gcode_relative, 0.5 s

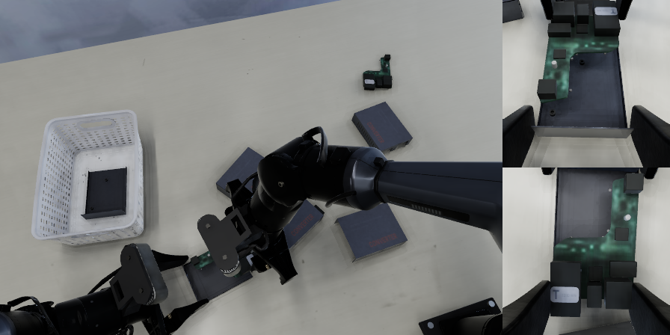R 219 -13 49, -8 25 -97, 97 26 -1, 56. L 196 88 27, 18 -79 -59, -97 -24 2, 69. Camera 66 21 620, 45 -12 -88, -25 -97 0

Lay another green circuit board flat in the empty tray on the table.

T1 G91 G1 X-0.4 Y4.6 Z-19.4 A0.0 B0.0 C0.0 S45.4
T2 G91 G1 X-1.9 Y-0.3 Z-0.8 A-0.2 B0.1 C0.0 S59.3
